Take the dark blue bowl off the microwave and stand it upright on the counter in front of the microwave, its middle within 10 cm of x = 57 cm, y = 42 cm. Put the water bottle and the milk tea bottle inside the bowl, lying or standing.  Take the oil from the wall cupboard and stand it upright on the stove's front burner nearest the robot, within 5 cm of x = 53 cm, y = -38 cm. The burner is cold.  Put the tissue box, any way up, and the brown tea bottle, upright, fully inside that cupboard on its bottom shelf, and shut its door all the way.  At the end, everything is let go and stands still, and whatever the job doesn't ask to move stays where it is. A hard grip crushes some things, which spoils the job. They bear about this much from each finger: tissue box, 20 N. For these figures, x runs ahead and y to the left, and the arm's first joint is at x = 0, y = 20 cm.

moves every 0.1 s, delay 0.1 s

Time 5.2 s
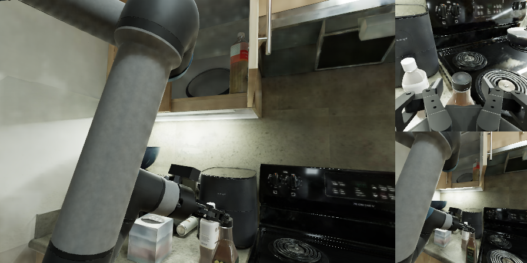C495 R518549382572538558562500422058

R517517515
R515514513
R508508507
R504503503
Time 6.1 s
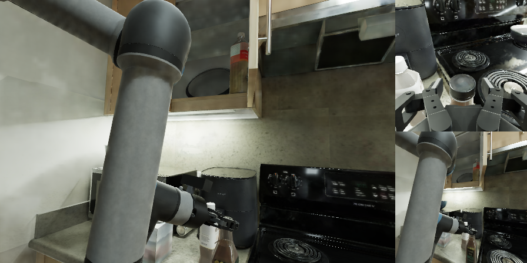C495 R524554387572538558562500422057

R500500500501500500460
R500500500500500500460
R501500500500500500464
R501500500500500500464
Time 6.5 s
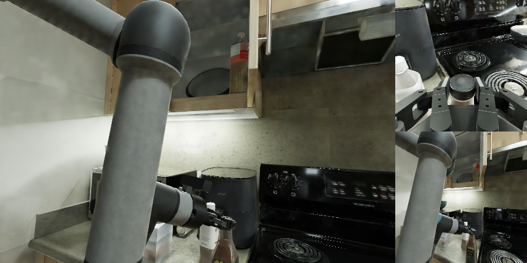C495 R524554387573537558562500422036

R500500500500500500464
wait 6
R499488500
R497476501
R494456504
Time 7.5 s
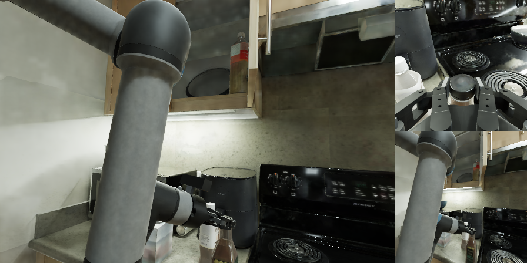C495 R523552387572538558562500422036

R492444508500499499490
R487433515500496499490
R483431521500494499490
R478431526500493499490
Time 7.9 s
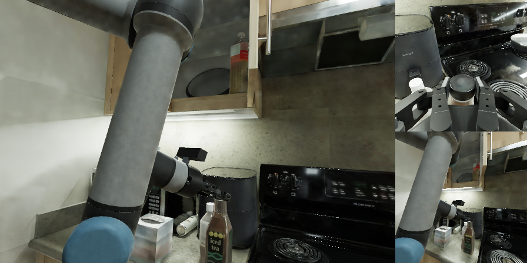C495 R518531391570538560565500424036

R476432528501493499490
R475433530501493499490
R475433530501492499490
R474433530500492499490
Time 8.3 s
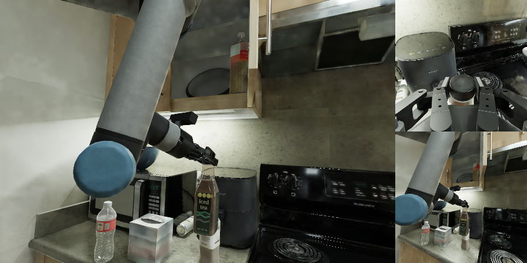C495 R509508401565538566571501430036

R474433530500492499490
R473432530500492499490
R474433530501492499490
R475433529501492499490
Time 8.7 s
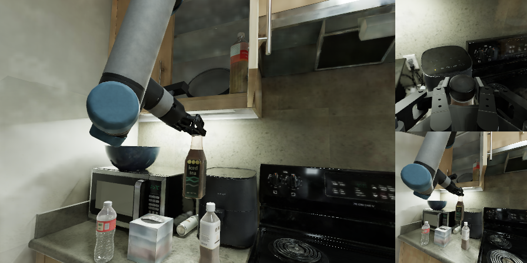C495 R499485411558538572578500437036

R476433529501493499490
R477432528500493499490
R477431529500493499490
R479430528500493499490
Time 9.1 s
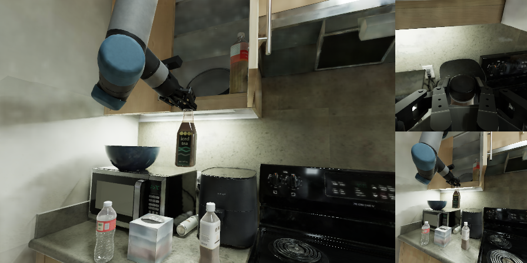C495 R491462421552538577583500444036

R481429528501493499490
R484429527501493499490
R484429527501493499490
R486428526500494499490
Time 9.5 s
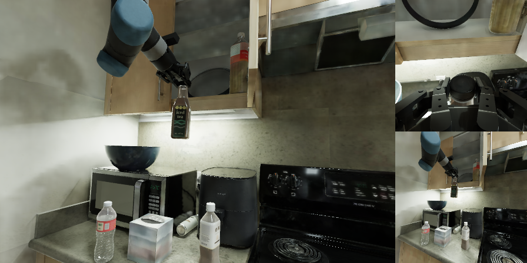C495 R486440429546538580587500450036

R487428525500494499490
R489427525500494499490
R489427525501494499490
R490426526501494499490
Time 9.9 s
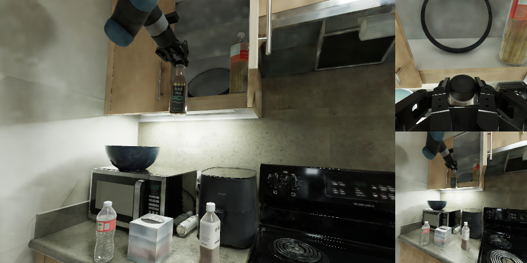C495 R481413439539538584590500457036

R490427527501495499490
R494437532501495499490
R496448536501496499490
R501469532
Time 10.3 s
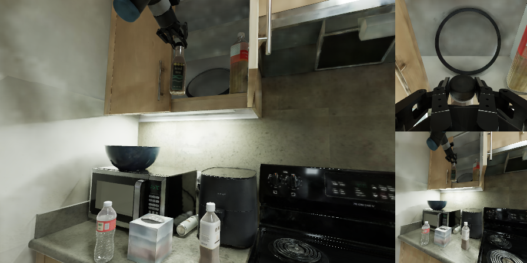C495 R479391450534538586593500463036

R502482527
R502494515
R500496507
R499497501
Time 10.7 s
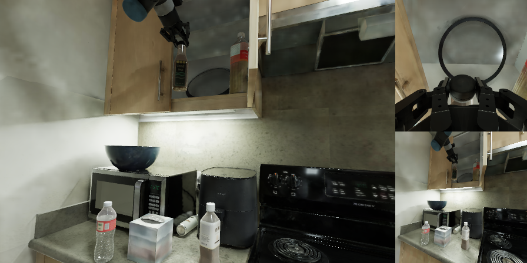C495 R480388456534538586593500463036

R499497501
R499497501
R499497501
R499497500
R499498500
R499498500
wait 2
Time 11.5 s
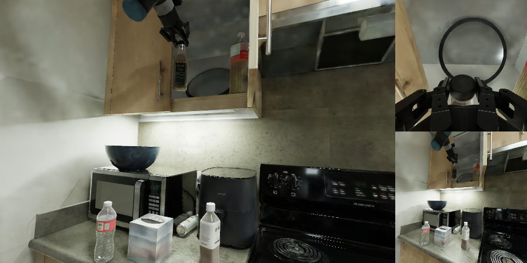C495 R480387456534537586593500464036

hold
R503499510
R506499520
R511500534
R513502540
R515503546
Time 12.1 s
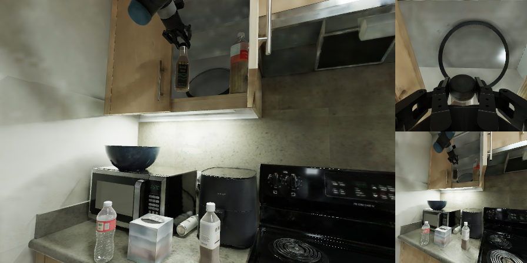C495 R482386464534537587593499464036

R515504546
R515504546
R515504546
R513505539
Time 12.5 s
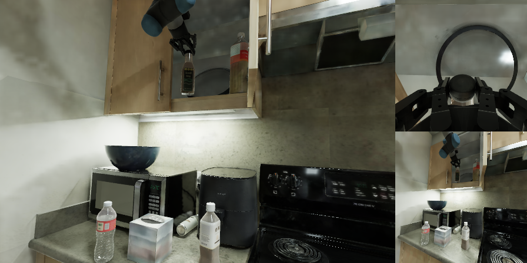C495 R487386481534537587593499464036

R511507533
R507511519
R504514512
R502512503
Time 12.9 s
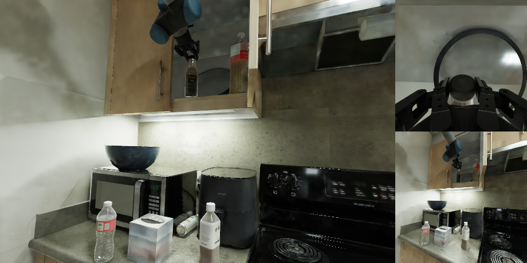C495 R491387491534537587593499464036

R501508502
R501504500
R501504500
R501504500
R501504500
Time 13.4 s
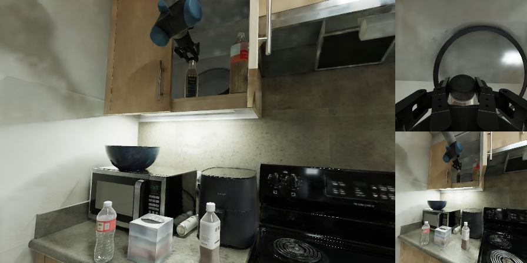C495 R491388492534537587593500464036

R501503500
R501502500
hold
hold
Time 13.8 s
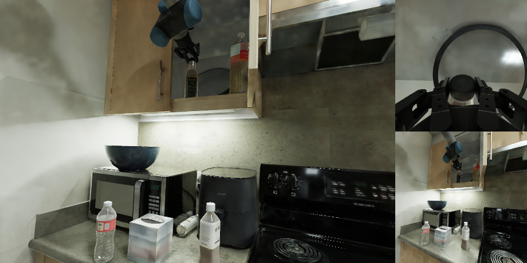C495 R491389492534537586593500464036

hold
R501501500500500500522
R501501500500500500522
R501500500500500500522
R500500500500500500515
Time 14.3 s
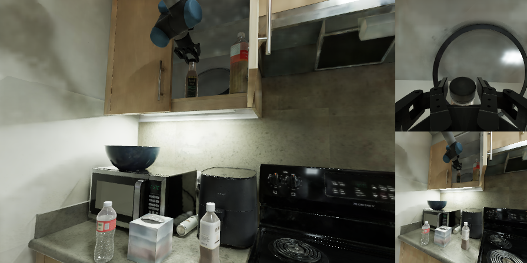C495 R491389492534537586593500464055

R497498490
R494496481
R489493468
R487491464
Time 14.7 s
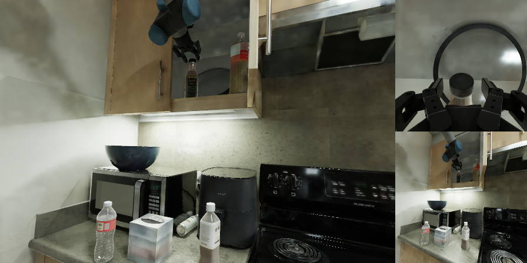C495 R490389487534537586593500464058

R488491467
R491492475
R495495487
R497497494
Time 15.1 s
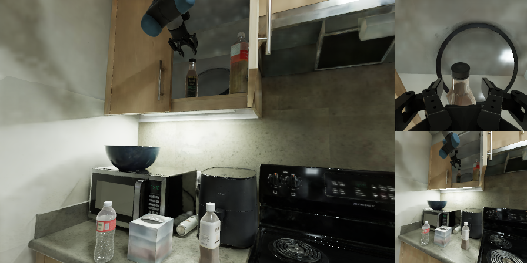C495 R486387478534537586593500464058

R499498499
R499498499
hold
hold
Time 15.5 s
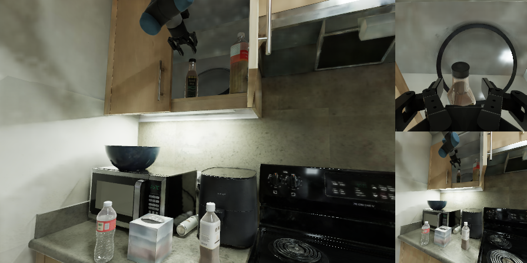C495 R486386477534537586593500464058

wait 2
R501499495498498493500
R503498490497496485500
R507495480493494471500
R510494475492493464500
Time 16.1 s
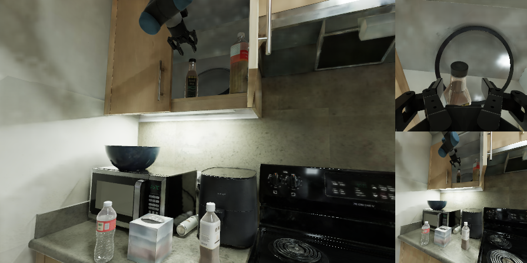C495 R487385474536535587593483468058

R512492470488493457500
R513493469487493455500
R513492468485494453500
R513492468485495453500
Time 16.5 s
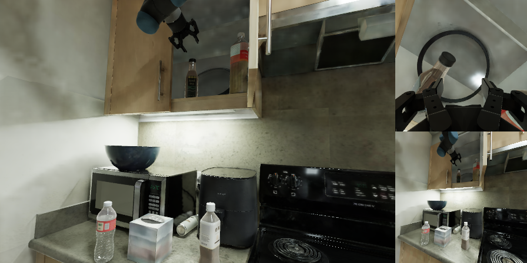C495 R490383464544527586575437481058

R512492469483497454500
R512492469482499454500
R514492472481501455500
R517492476481503455500
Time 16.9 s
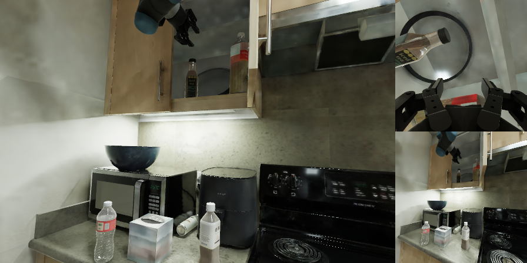C495 R495379451555514583520402504058

R520493485479506457500
R522494491479509458500
R524493498478513461500
R525494501477515462500
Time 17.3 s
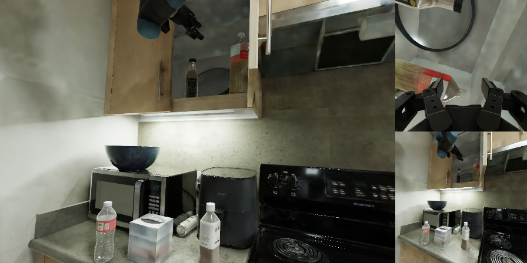C495 R502376447565504576475407526058

R525494504475517463500
R525494504474517464500
R524494504472518466500
R524494504471520467500
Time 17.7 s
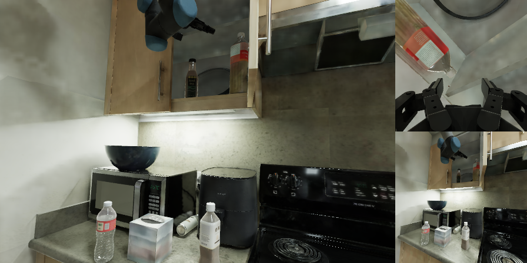C495 R512372447580489559445446564058

R527496507472518472500
R531497511474517476500
R538500518480511484500
R543502523484508489500
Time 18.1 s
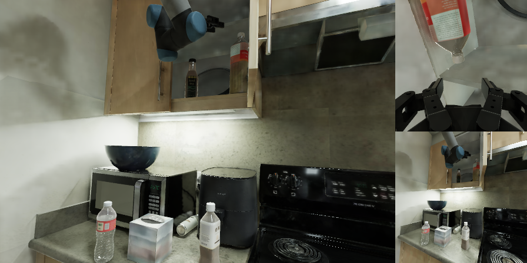C495 R523369450586479546451488586058

R537505521490503495500
R528505516492502497500
R514505508496501499500
R507505504
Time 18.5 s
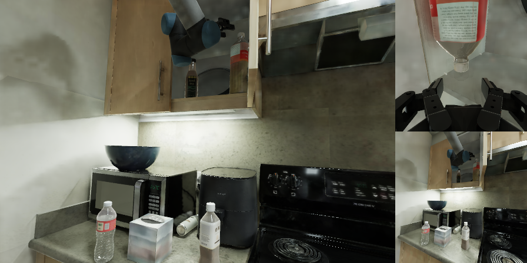C495 R534369456586479546453500588058

R502505501
R501505501
R501505501
R501505501
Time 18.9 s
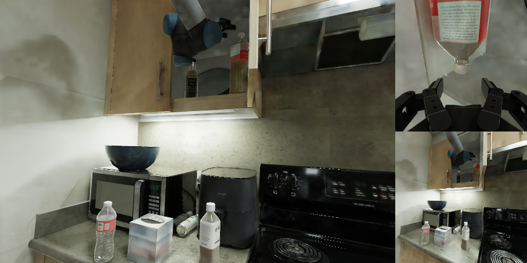C495 R534369456587479545454500589058

R500503501
hold
hold
R511501506
R522501511
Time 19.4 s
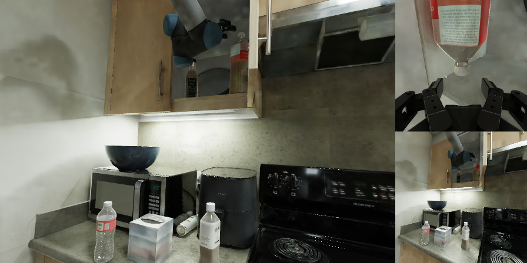C495 R535370457587480545454500589058

R530499515
R530497515
R527496514
R524496512
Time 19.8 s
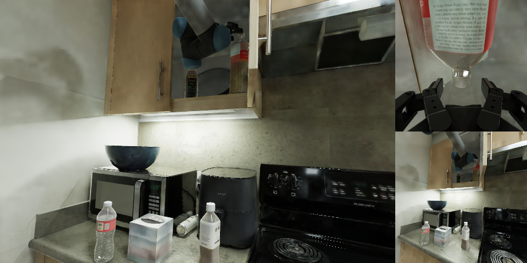C495 R545369462587480545454500589058

R514498506
R506499502
hold
hold
